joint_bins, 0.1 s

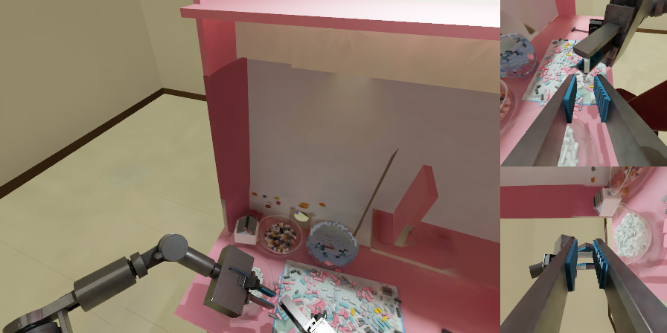R joints 85 -83 31 62 33 42 -116, 283 -86 163, 79 62 0, -1 1 -100, 17. L joints -111 -91 145 -72 -67 56 69, 295 -43 160, -18 -80 -57, -98 22 0, 21. Torso joints 277. Base. Camera 57 0 840, 75 1 -66, 0 -100 -1

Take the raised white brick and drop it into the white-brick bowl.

128 128 128 128 128 128 128 40 128 126 129 129 130 127 127 65 128 128 128 128
